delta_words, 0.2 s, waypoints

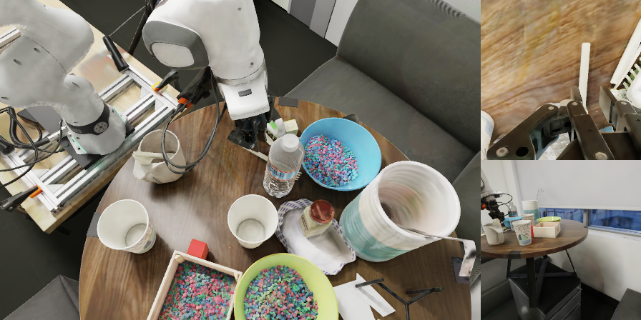R 44 594 344, 21 97 -13, 57 -1 82, 25. Camera 651, 1 89 45, 100 -1 0

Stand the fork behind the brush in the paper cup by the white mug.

R left 4 away 2 ccw 1 open 1
